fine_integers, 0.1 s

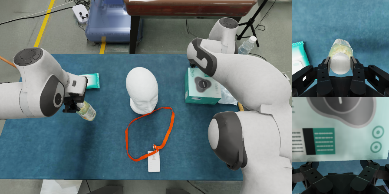R 734 -284 72, 3 1 -100, 2 100 1, 85. L 455 295 195, 0 0 -100, -100 0 0, 40. Camera 214 -10 864, 39 2 -92, 5 -100 0
73396,-28371,7166,300,31154,157,8491,45536,29462,19456,22198,-22195,-34,3968

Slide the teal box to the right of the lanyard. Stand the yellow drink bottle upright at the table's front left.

70014,-27495,7268,-392,31422,1,8489,40745,31186,20762,22314,-22260,89,40
